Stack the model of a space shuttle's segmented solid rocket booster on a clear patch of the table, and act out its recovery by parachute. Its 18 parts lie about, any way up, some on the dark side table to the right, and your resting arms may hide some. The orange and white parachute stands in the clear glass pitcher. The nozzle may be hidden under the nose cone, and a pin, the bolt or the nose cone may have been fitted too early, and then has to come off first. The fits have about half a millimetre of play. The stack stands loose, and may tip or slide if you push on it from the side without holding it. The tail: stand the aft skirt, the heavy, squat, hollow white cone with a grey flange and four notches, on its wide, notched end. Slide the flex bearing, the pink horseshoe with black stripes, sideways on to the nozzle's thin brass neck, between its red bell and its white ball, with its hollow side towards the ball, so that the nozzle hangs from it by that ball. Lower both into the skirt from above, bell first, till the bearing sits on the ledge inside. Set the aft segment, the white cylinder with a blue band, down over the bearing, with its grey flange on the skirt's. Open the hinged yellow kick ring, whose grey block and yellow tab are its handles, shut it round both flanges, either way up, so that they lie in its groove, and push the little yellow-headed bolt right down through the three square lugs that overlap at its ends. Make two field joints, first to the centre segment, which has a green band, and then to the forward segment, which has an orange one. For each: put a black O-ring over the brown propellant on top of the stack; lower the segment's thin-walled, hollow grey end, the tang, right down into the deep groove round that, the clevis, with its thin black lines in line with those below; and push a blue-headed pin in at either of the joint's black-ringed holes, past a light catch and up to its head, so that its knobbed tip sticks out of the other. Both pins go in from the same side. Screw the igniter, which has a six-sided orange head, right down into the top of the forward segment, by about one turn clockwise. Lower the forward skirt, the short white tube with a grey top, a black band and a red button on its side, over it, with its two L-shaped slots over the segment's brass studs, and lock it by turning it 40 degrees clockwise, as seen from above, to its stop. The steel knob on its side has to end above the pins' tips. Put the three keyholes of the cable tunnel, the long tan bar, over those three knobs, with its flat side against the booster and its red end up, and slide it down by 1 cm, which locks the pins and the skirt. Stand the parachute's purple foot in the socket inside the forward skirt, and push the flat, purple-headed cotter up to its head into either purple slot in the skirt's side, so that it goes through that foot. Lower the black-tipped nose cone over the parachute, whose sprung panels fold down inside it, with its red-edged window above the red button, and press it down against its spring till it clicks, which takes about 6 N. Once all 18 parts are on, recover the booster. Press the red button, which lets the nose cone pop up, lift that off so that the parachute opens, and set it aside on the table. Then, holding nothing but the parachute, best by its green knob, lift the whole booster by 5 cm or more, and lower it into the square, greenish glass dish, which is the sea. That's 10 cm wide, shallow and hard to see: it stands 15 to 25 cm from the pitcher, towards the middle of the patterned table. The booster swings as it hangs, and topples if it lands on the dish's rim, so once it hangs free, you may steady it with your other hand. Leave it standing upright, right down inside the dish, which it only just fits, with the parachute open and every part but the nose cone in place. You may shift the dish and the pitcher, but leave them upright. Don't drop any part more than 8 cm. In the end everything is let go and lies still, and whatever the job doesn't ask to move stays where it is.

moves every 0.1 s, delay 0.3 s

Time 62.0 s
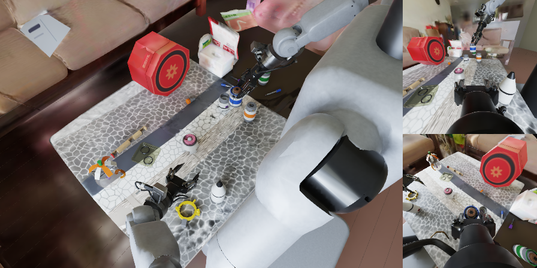C555 R527705442449586497493500600056e635586457 L491729371547538580586500450070e490638254

R448510463500487500490
R450517462501488500490
R452523461501490500490e431514500
R458522466500492500490e438511496
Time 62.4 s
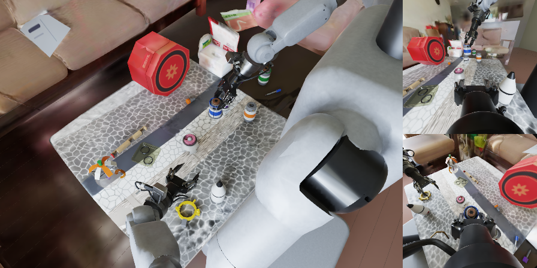C555 R508707427450586487475500597056e614591461 L491729371547538580586500450070e490638254

R464518473501493500490
R474513484501496501490
R482510486500497500490
R491505496e486500497
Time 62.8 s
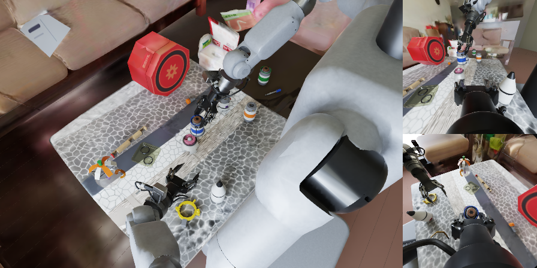C555 R491716412452586481462499593056e592597460 L491729371547538580586500450070e490638254

R495500499e493497499
R499499503
R498499502
R498499502
